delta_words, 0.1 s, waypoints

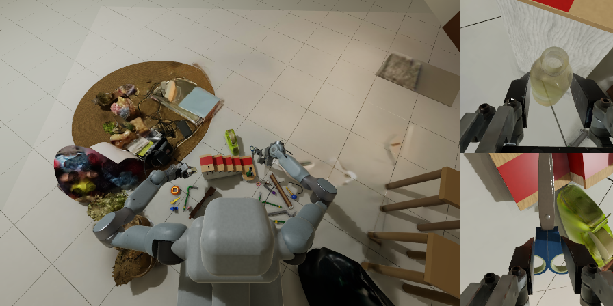R 208 1286 573, -36 86 36, -91 -41 10, 27. L -237 1267 432, 57 70 43, 61 0 -80, 35. Camera 1453, 2 91 41, 100 -2 0

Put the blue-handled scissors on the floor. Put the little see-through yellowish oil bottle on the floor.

R right 82 down 48 near 16 tipaway 1 ccw 14 tipright 10 close 27 L left 29 down 85 near 6 tipnear 1 cw 1 tipleft 1 close 35
